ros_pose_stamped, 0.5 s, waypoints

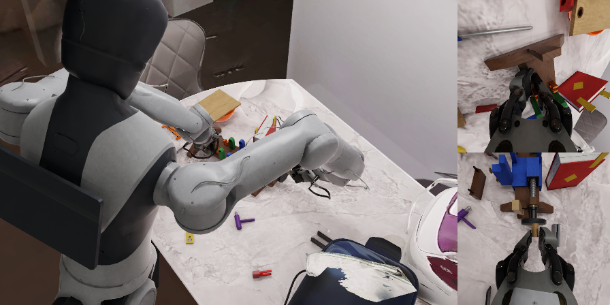R 504 -251 87, 21 68 -70, 98 -16 14, 14. L 513 54 44, 50 10 -86, 83 -36 44, 0. Camera -613 -669 1398, 60 35 -72, 50 -87 0
right_pose: {position: {x: 0.5036, y: -0.2505, z: 0.0869}, orientation: {x: -0.684, y: -0.618, z: -0.334, w: 0.199}}
right_gripper: {position: 0.0141}
left_pose: {position: {x: 0.5128, y: 0.0536, z: 0.0439}, orientation: {x: 0.787, y: 0.558, z: 0.241, w: 0.107}}
left_gripper: {position: 0.0000}

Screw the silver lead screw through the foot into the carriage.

right_pose: {position: {x: 0.5045, y: -0.2487, z: 0.0841}, orientation: {x: -0.679, y: -0.624, z: -0.332, w: 0.199}}
right_gripper: {position: 0.0000}
left_pose: {position: {x: 0.5128, y: 0.0536, z: 0.0439}, orientation: {x: 0.787, y: 0.558, z: 0.242, w: 0.106}}
